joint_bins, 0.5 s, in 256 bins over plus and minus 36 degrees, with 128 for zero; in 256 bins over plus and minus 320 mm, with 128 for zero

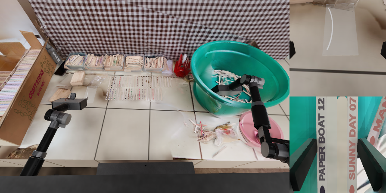R joints 129 -72 -84 -48 15 72 -16, 703 -522 33, 30 -1 -95, -1 -100 0, 37. L joints -81 -87 103 -107 12 52 -15, 639 418 116, 74 1 -67, -2 -100 -3, 82. Torso joints 245. Base. Camera 144 -1 855, 56 0 -83, -1 -100 -1

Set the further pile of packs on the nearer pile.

127 128 128 127 129 128 128 153 128 128 128 128 128 128 128 255 128 128 128 128
